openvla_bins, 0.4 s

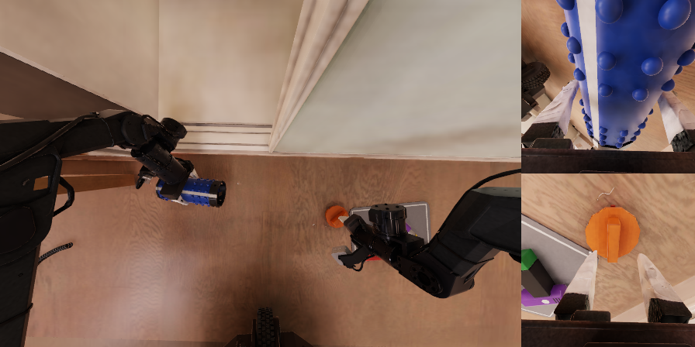R 281 165 509, -4 -3 100, -64 -77 -4, 41. L -216 50 490, 16 54 83, 13 -84 53, 77. Camera 605, 0 3 -100

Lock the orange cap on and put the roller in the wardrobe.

132 130 131 129 130 127 105 119 128 124 125 131 129 93
